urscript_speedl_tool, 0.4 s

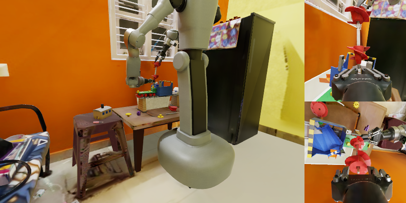R 47 -26 1455, -49 87 1, -62 -33 -71, 52. L 21 147 1386, 62 8 78, 78 -14 -61, 10. Camera 450, 0 25 97, 100 -1 0

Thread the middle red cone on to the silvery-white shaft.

speedl(in_tool([0.011, -0.001, 0.021, 0.00, 0.00, 0.00]), a=5) # right
rq_move(226) # right
speedl(in_tool([0.000, 0.000, 0.000, 0.00, 0.00, 0.00]), a=5) # left
rq_move(255) # left
